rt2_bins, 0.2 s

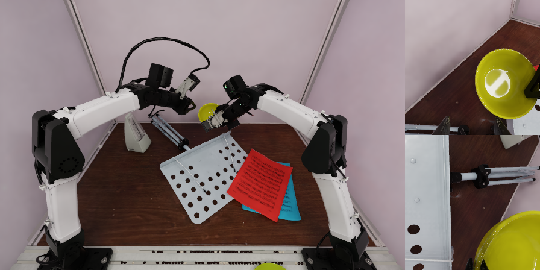R 440 -44 212, 37 49 -79, 62 50 60, 6. L 467 68 298, 64 -58 -50, -73 -67 -16, 42. Camera -169 19 649, 78 0 -63, 0 -100 1

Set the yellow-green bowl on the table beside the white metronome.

0 128 128 128 128 128 128 255 128 128 128 128 128 129 145
